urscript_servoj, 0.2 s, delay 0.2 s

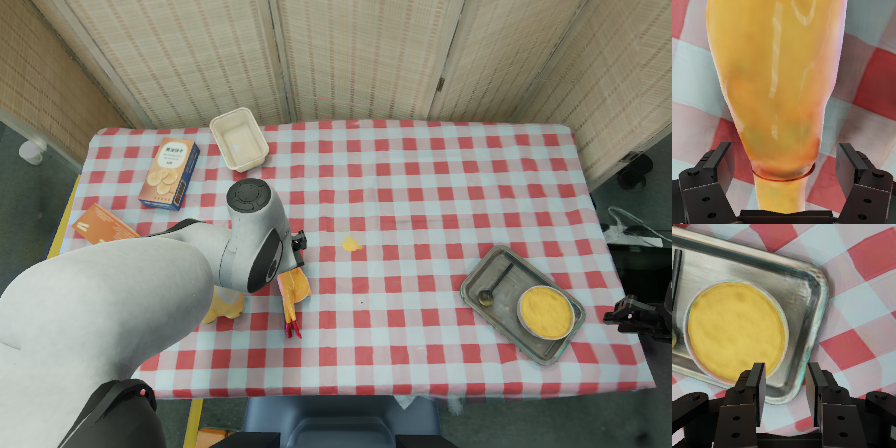R joints -18 -6 -26 -145 12 136 -68, 341 -526 171, 9 17 -98, -46 -87 -19, 25. L joints -14 21 1 -134 0 155 100, 498 135 38, 0 0 -100, -38 93 0, 60. Camera 246 -14 864, 38 2 -92, 2 -100 -2
servoj([-0.3109, -0.1078, -0.4497, -2.5317, 0.2015, 2.3692, -1.1948]) # right
rq_move(179) # right
servoj([-0.2514, 0.3668, 0.0201, -2.3475, -0.0053, 2.7111, 1.7434]) # left
rq_move(75) # left

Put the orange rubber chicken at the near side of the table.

servoj([-0.2425, 0.3710, 0.0120, -2.3458, -0.0134, 2.7158, 1.7582]) # left
rq_move(239) # left
